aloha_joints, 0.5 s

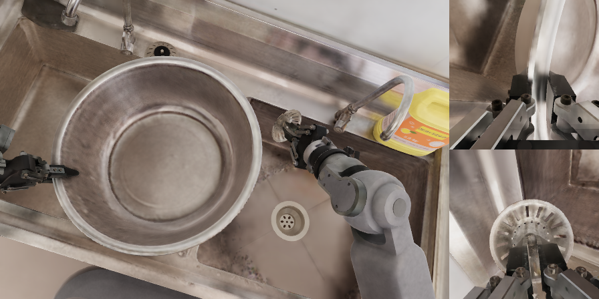R joints -40 44 9 121 151 32 67, 510 -134 102, 59 36 -72, -78 2 -63, 11. L joints 43 29 33 -131 -148 25 15, 267 232 99, 37 -68 -63, 40 -50 77, 13. Camera 139 49 863, 34 -9 -94, 29 -94 19
[0.749, 0.502, 0.567, -2.279, -2.584, 0.429, 0.263, 0.14, -0.702, 0.771, 0.164, 2.116, 2.629, 0.566, 1.171, 0.12]

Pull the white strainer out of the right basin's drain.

[0.757, 0.498, 0.543, -2.289, -2.598, 0.424, 0.238, 0.00, -0.990, 0.848, 0.518, 2.272, 2.652, 0.441, 1.045, 0.00]
